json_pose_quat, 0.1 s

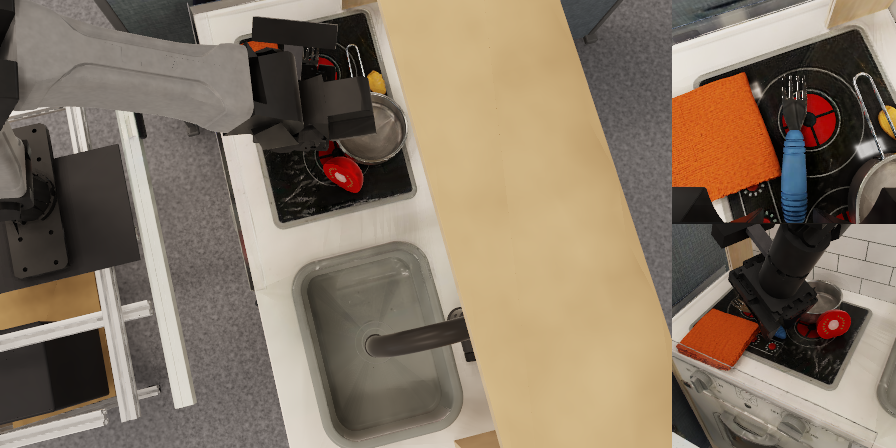R 357 8 22, 14 47 -87, 94 -33 -2, 42. Camera 350 -251 793, 4 16 -99, 97 -23 0
{"arm": {"position": [0.357, 0.008, 0.022], "rotation": [0.157, -0.789, -0.558, -0.201], "gripper": 0.042}}

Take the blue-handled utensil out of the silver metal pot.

{"arm": {"position": [0.360, 0.009, 0.021], "rotation": [0.156, -0.791, -0.556, -0.203], "gripper": 0.044}}
